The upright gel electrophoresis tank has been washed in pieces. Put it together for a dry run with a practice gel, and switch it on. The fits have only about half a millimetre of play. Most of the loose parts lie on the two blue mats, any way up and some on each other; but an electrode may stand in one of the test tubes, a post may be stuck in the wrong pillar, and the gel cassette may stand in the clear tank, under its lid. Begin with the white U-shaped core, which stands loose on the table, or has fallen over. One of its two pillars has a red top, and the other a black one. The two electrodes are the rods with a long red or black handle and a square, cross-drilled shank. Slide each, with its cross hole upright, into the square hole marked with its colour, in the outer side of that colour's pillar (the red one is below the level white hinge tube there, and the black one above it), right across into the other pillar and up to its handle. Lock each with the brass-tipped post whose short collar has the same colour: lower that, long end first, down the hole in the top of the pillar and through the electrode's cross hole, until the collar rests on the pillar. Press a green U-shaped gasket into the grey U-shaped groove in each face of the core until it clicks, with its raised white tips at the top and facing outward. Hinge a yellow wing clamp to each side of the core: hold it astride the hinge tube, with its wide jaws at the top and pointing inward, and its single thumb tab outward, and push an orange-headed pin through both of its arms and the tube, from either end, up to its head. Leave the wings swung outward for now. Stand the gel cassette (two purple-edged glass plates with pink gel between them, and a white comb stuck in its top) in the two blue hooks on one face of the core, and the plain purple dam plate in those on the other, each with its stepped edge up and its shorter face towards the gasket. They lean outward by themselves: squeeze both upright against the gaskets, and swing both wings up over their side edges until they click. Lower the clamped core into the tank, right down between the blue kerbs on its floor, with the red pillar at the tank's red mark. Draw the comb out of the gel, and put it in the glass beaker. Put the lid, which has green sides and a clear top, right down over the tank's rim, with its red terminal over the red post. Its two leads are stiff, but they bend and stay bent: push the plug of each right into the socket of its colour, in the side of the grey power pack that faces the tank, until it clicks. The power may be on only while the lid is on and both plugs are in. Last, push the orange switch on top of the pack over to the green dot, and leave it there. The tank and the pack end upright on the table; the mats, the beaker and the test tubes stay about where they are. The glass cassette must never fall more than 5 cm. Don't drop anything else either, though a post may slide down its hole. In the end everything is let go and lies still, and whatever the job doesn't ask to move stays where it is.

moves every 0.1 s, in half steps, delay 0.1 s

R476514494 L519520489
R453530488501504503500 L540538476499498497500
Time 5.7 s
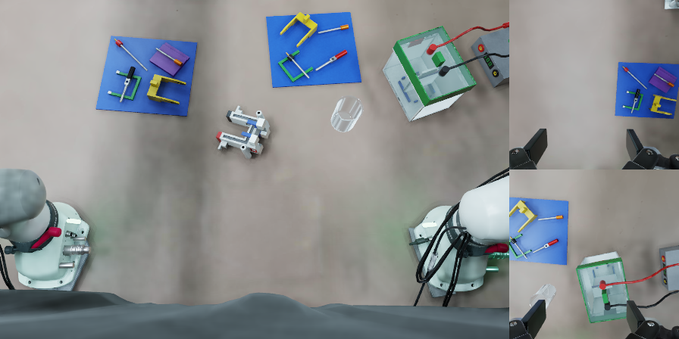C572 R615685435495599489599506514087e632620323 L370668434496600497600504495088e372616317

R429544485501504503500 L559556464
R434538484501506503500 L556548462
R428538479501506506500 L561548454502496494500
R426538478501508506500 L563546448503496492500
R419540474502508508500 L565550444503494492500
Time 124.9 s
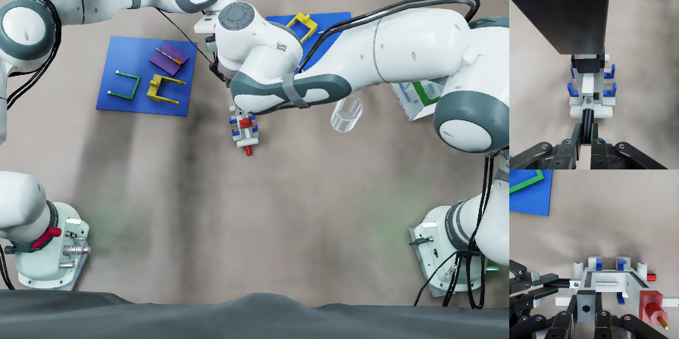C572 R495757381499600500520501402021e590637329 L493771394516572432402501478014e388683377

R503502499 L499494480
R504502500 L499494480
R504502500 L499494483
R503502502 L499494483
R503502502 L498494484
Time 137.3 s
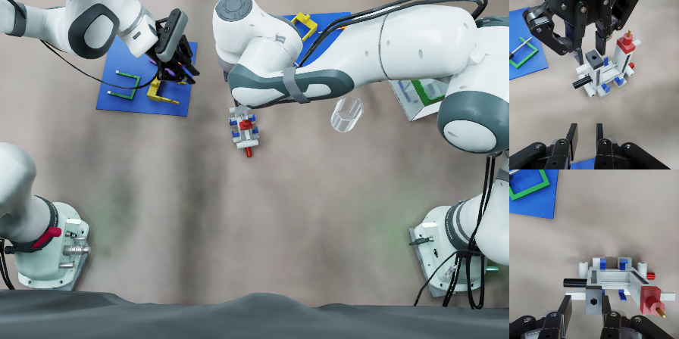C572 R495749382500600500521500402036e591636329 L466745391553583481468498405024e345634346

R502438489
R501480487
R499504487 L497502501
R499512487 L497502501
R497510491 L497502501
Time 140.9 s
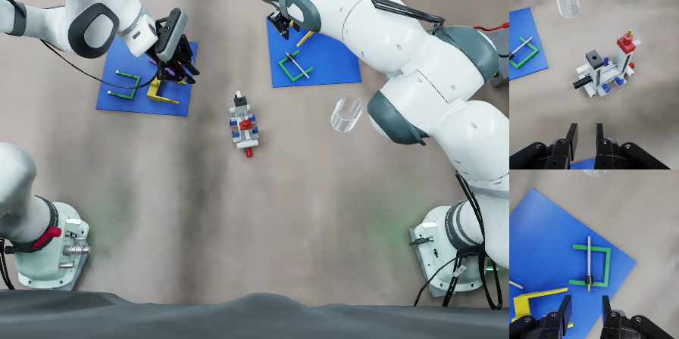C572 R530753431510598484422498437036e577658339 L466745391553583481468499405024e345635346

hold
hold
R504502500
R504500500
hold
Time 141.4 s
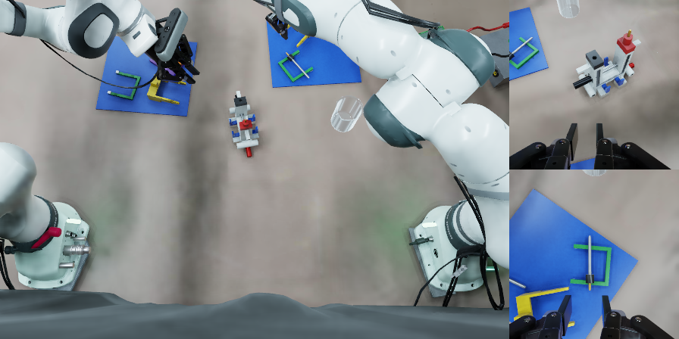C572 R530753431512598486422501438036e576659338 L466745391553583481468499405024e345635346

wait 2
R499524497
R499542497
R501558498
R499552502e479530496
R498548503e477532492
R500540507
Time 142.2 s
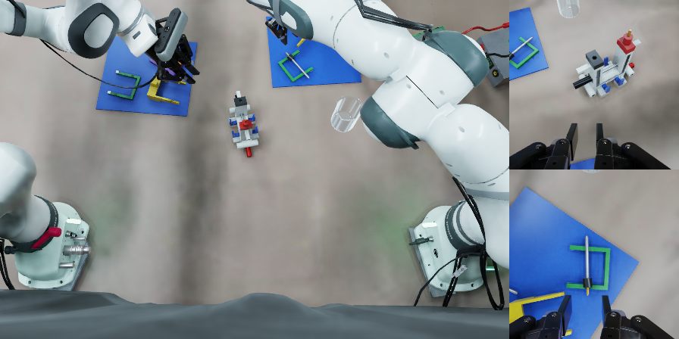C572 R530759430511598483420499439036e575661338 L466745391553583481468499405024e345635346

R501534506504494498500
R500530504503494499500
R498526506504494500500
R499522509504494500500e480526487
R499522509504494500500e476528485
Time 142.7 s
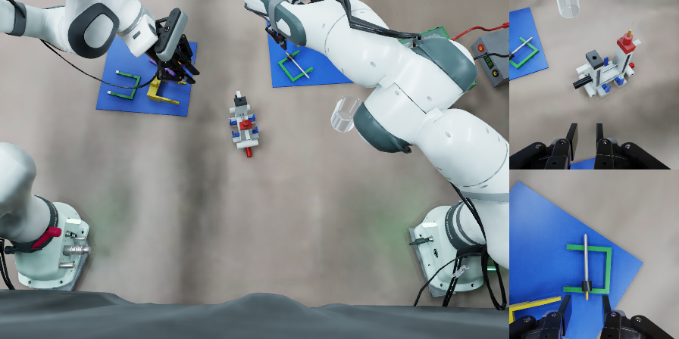C572 R530764430511598483420499440036e572665338 L466745391553583481468499405024e345635346

R502524508506494499500
R503522502504494498500
R503516502502494497500
R505508503501494498500
R504502505
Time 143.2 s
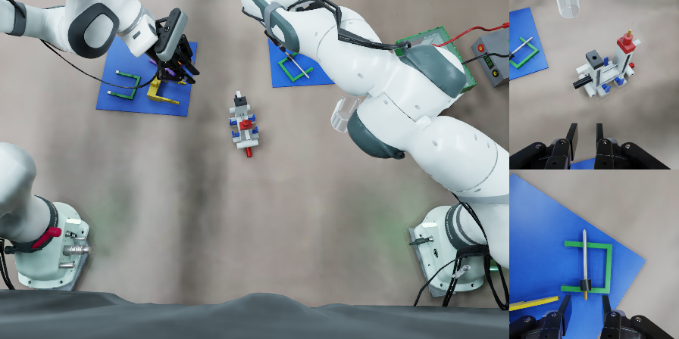C572 R529768430511598484420499439036e570669337 L466745391553583481468499405024e345635346

R503500507
R502500504
R502502504
hold
hold
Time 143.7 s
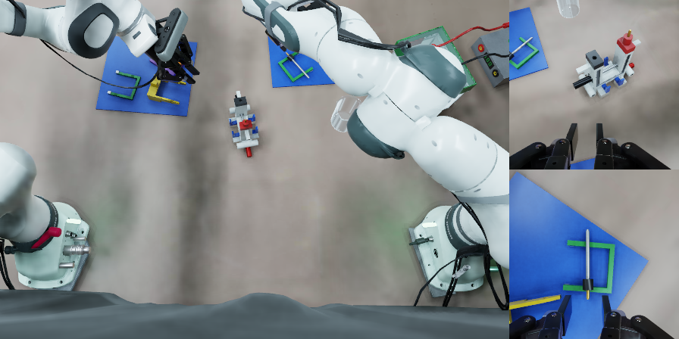C572 R530767431512598484422499438036e570669337 L466745391553583481468498405024e345635346

hold
hold
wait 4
R502518497
R503532495
R507544493
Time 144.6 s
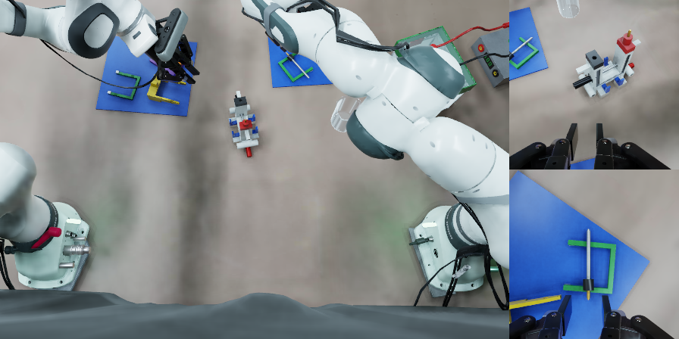C572 R530768431512598485422500437036e570670336 L466745391553583481468498405024e345635346

R507542493
R507540490e484518485
R505532489e483516482
R507526490
R511520490
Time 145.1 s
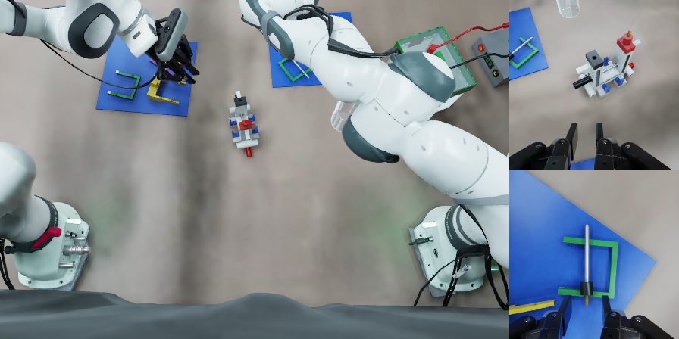C572 R530775430512598485422499437036e568673336 L466745391553583481468498405024e345635346

R511518490
R511518490
R513518492e489508484
R512516493e488510482
R512512493
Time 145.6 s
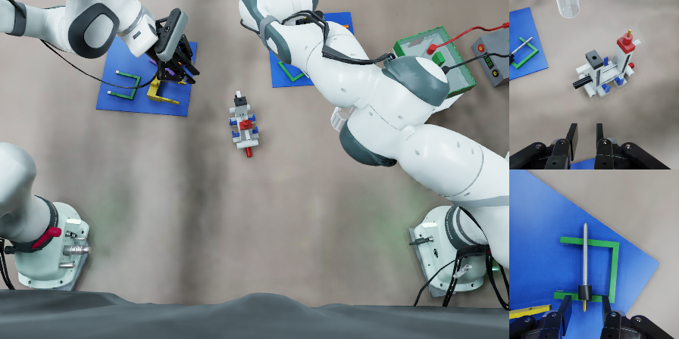C572 R530778430511598485422499437036e567676335 L466745391553583481468498405024e345635346

R513510492
R512506489
R512502489
R511500490
R508500491
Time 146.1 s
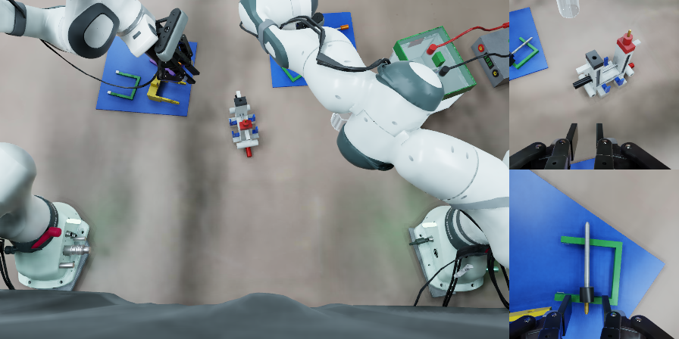C572 R531780430512598486422501437036e565678334 L466745391553583481468498405024e345635346

R503498492
R500496493
R496496495
R498494496
R497494498
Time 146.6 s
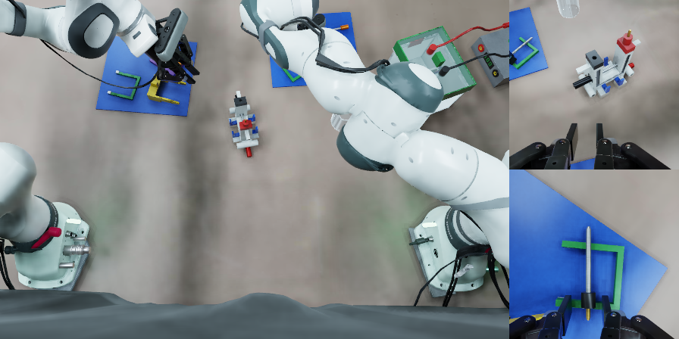C572 R532780429513598485422501437036e565677333 L466745391553583481468498405024e345635346

R498496499
hold
hold
hold
hold
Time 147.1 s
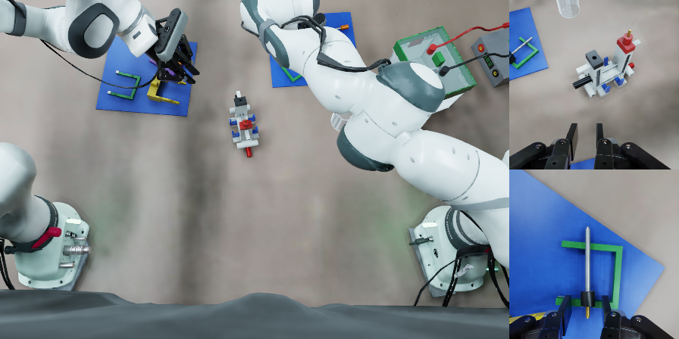C572 R531779429512598485422500438036e565677333 L466745391553583481468498405024e345635346

hold
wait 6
R501500503500500500463
R501500503500500500463
R501500503500500500463
R499500502500500500478
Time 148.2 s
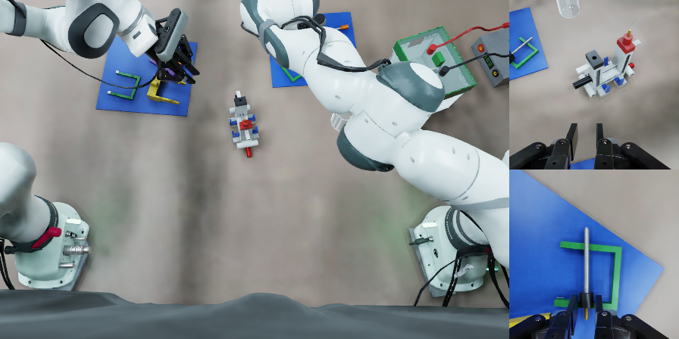C572 R532780429512598485422500438018e565677333 L466745391553583481468498405024e345635346

R499500502500500500484
R499500502500500500484
R499500502500500500484
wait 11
R502466501
R501432498
R495414490499490509490
R490408479498482518490
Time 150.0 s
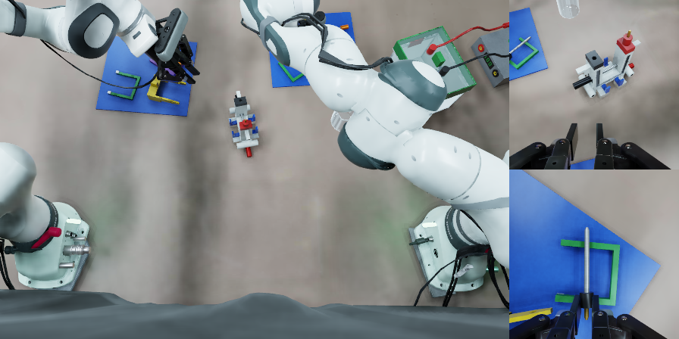C572 R530776430511598485422499437015e566675333 L466745391553583481468498405024e345635346

R485422464495472526490
R488442449494468532490
R486458441493466536490
R480470439494466539490
R476472442494468542490e518434464
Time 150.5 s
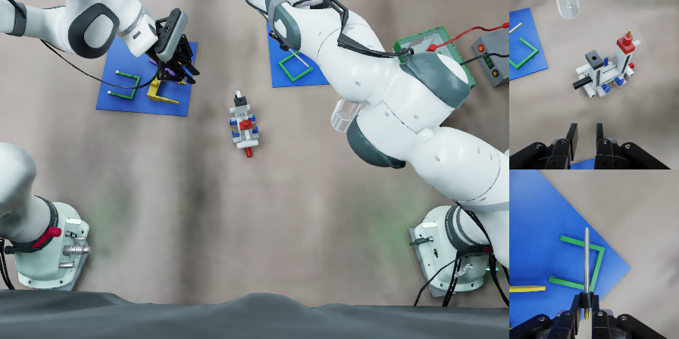C572 R527762426498598482437485424015e569664331 L466745391553583481468498405024e345635346

R473472442493468543490
R473468447493468543490
R472468448493468543490
R470466450493468543490
R470464450493468543490
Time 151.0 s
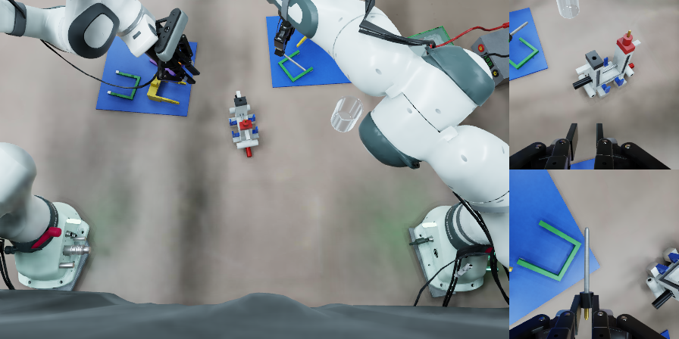C572 R522757418480595475463469413015e573655328 L466745391553583481468498405024e345635346

R470462450492468545490
R472460448491468544490
R473460449491468544490
R472460451491468544490
R472462451491468544490
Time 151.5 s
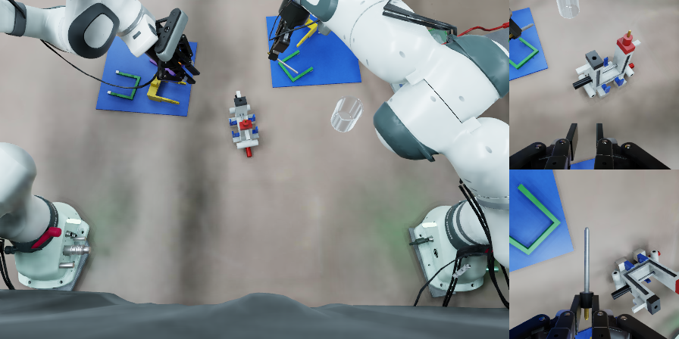C572 R516750410464586464493459409015e578649329 L466745391553583481468498405024e345635346

R471462453491468544490
R471462453491468544490
R469462456491468544490
R468462458492468542490
R466462461492468542490
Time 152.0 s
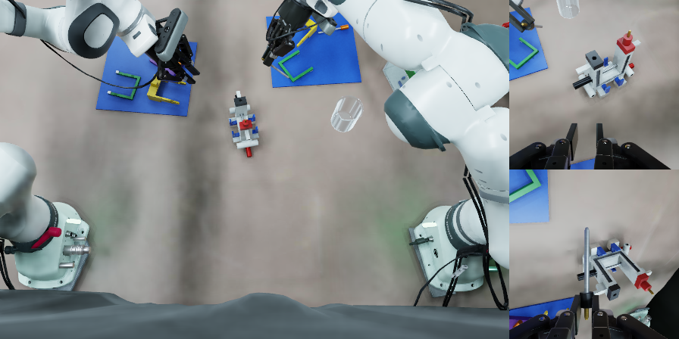C572 R512743402454573450525457413015e582647333 L466745391553583481468498405024e345635346

R466462464492468542490
R465462466493466541490
R466466468493466541490
R465470470491466540490
R464476472491466540490
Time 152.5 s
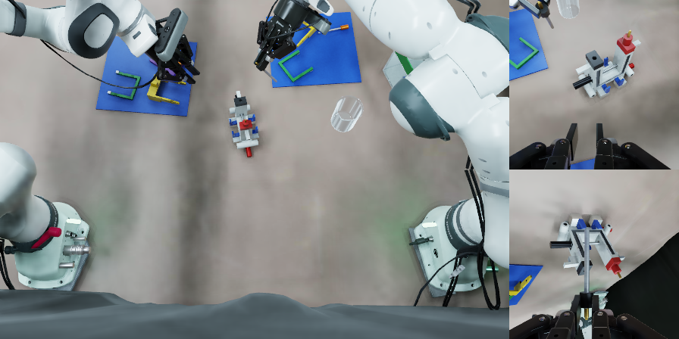C572 R507734393450558435555463425015e584648338 L466745391553583481468498405024e345635346

R464482472492466538490
R464486472492466538490
R464486472492466538490
R464486472492466538490
R462484473492466538490
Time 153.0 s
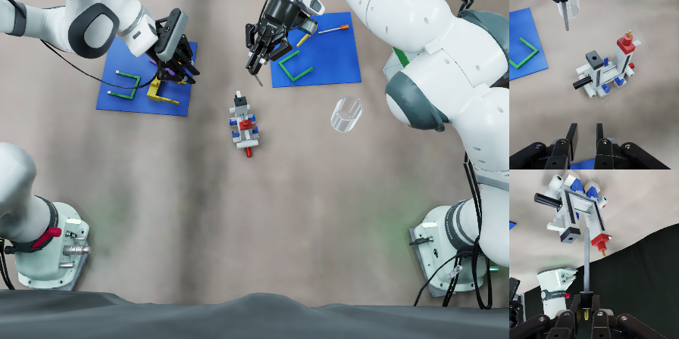C572 R502726386454542422578477442015e585653344 L466745391553583481468498405024e345635346

R462484473492464538490
R462484473492464538490
R466504478493470533490
R472522484495476526490
R481532492496484517490
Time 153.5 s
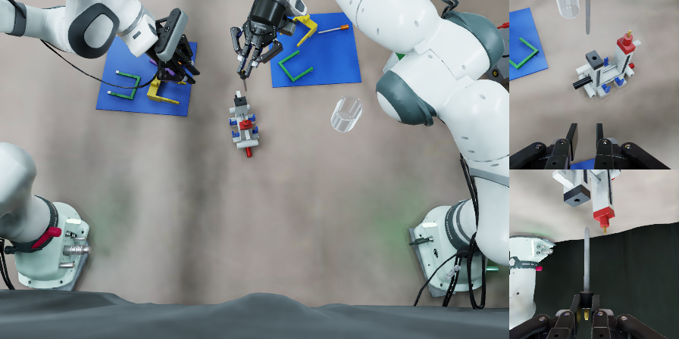C572 R497720380464530411592495461015e584662349 L466745391553583481468498405024e345635346

R485534497496492509490
R490532501497496505490
R492532502
R492530502
R490532501
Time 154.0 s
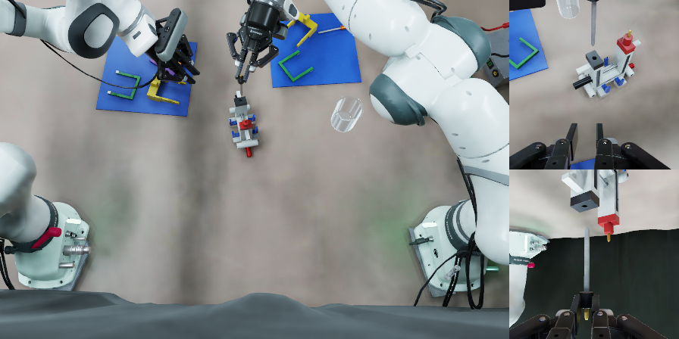C572 R496724379468528410594500466015e583669352 L466745391553583481468498405024e345635346

R490528501
R490524501
R490520501
R490518501
R492516502
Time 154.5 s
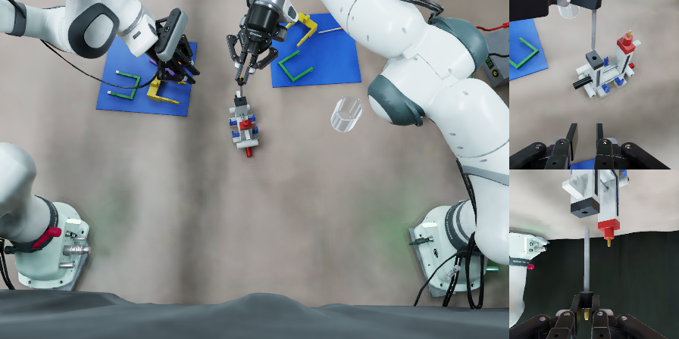C572 R496726379468527409594500467015e582670352 L466745391553583481468498405024e345635346

R494512501
R497506501
hold
R502494501
R502494501
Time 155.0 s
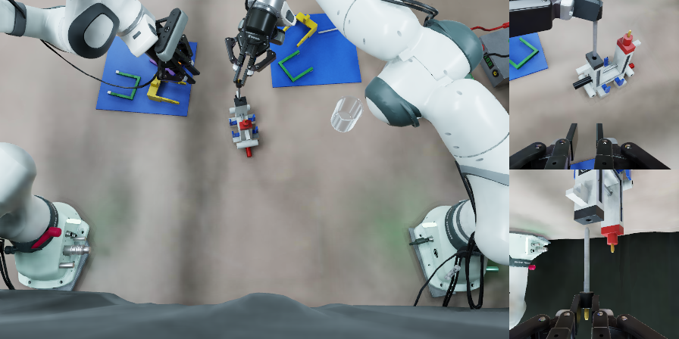C572 R495729379467526409594500466015e582673353 L466745391553583481468498405024e345635346

R503496499
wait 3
R503504499
R503510499497500498490
R503512499
R501514498
R500514500
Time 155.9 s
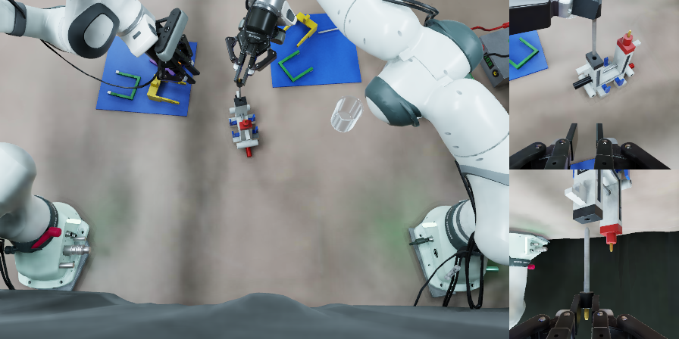C572 R495729379468526409594500467015e582673353 L466745391553583481468498405024e345635346

R497512501
R497510501
R497508501
R497508501
R497508501
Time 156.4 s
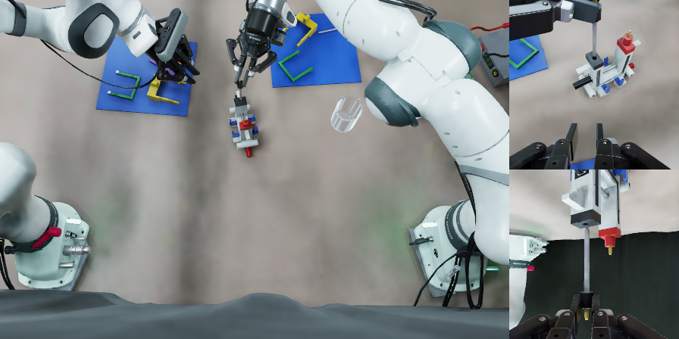C572 R496730379468526409594499467015e582674354 L466745391553583481468498405024e345635346

R497510501
R497510501
R496512502
R496514502
R496516502
R496518502
R496516502
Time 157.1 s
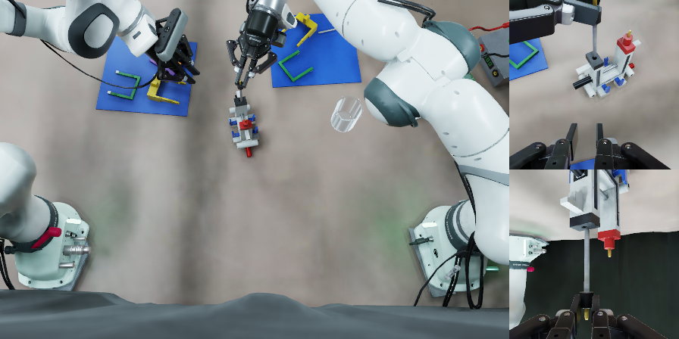C572 R496731379468525409594499467015e582675354 L466745391553583481468498405024e345635346

R496516502
R496516502
R496516502
R496516502
R496516502
R494516501
R494516501
R494516501
R496516500
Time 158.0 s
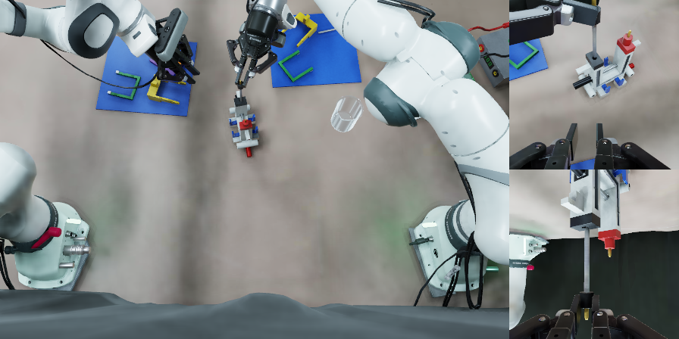C572 R496732379468524408594499467015e582676354 L466745391553583481468498405024e345635346

R498508499
R500494500
R500484500
R500480500
R503484499
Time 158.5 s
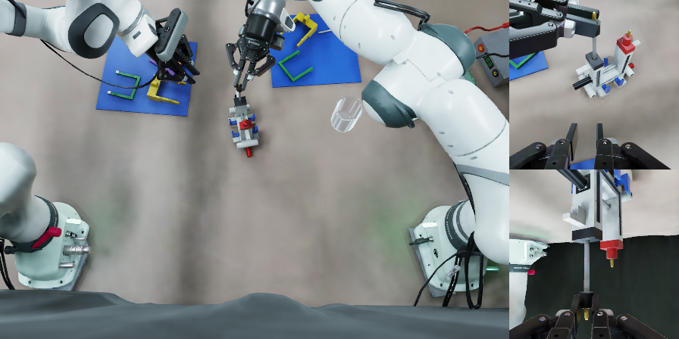C572 R495735379468525409594499467015e581678355 L466745391553583481468498405024e345635346

R504486498
R504490498
R507494497
R507498497
R507500497
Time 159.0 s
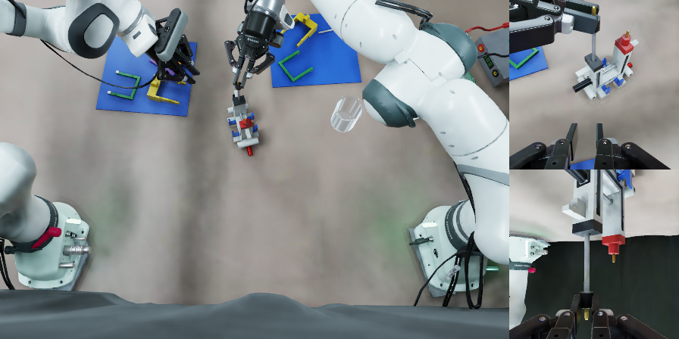C572 R494733380468526409594501467015e582677354 L466745391553583481468498405024e345635346

R507502497
R505502496
R505502496
R503502495
R502502497
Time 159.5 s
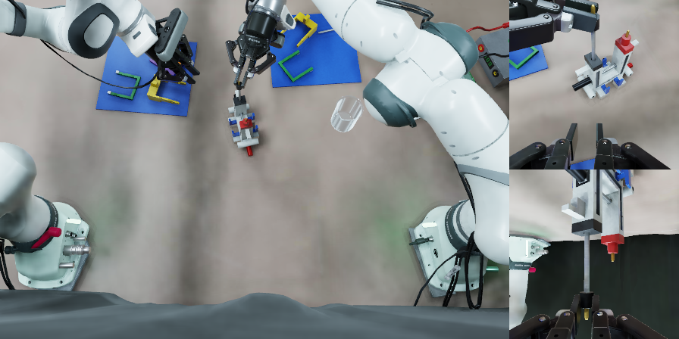C572 R495733380467525409594500466015e582676354 L466745391553583481468498405024e345635346

R500502496
R499502497
hold
R497526498500496500490
R496546500500494500490
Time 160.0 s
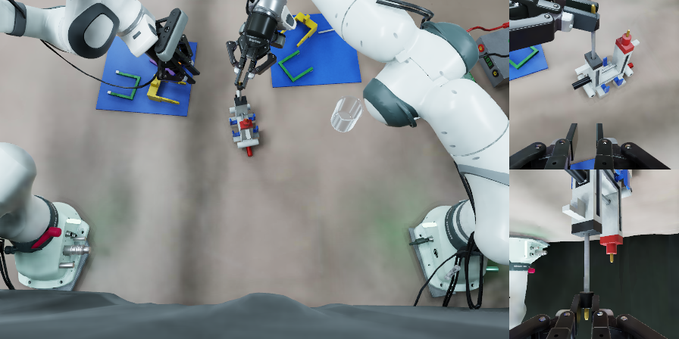C572 R495733379468525409594499466015e582676354 L466745391553583481468498405024e345635346

R494552501500494500490
R494562506502492501490
R493560510502492501490
R493554515502492504490
R495546516502492504490
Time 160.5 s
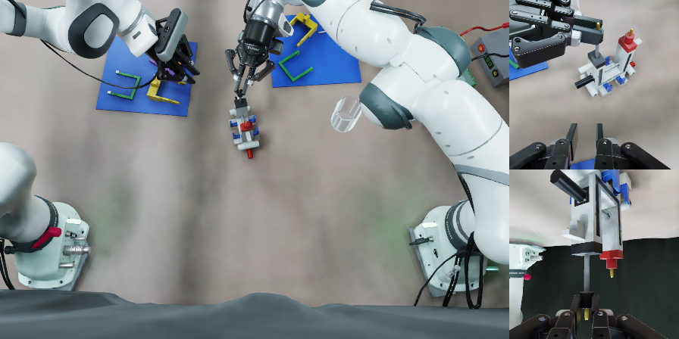C572 R495740378470525408595497469015e581681355 L466745391553583481468498405024e345635346

R496532517502494504490
R497526515
R496522514
R496518514
R496520514
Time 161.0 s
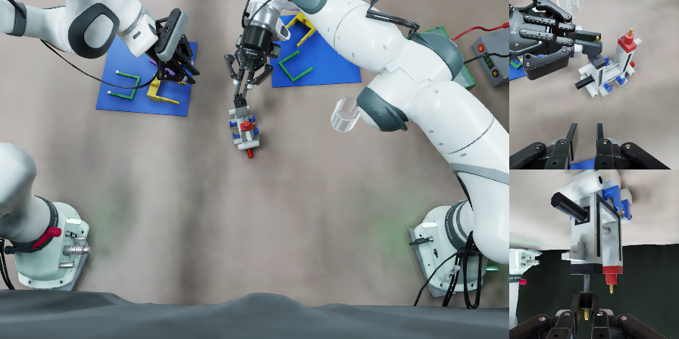C572 R495746378473525407596499471015e581688357 L466745391553583481468498405024e345635346

R496524514
R496522514
R496520514
R495514516
R495512516
